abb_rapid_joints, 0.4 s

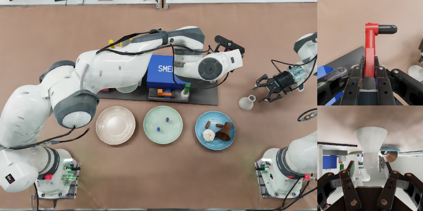R joints 0 24 -19 -136 48 95 12, 318 -452 77, -39 83 -40, -91 -42 1, 61. L joints -54 48 -18 -69 57 144 -65, 428 -255 224, 55 -37 -75, -56 -83 0, 14. Camera -81 26 1034, 34 1 -94, 0 -100 -1
T_ROB_R: MoveAbsJ [0.2,24.2,-18.9,-135.7,47.7,94.7,11.7], vmax, fine, tool0;
T_ROB_R: g_MoveTo 60.8;
T_ROB_L: MoveAbsJ [-53.6,47.7,-18.3,-69.3,56.9,143.6,-65.3], vmax, fine, tool0;
T_ROB_L: g_MoveTo 14.5;

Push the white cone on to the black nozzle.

T_ROB_R: MoveAbsJ [1.5,23.6,-18.1,-138.5,49.6,98.1,10.9], vmax, fine, tool0;
T_ROB_R: g_MoveTo 61.1;
T_ROB_L: g_MoveTo 0.2;
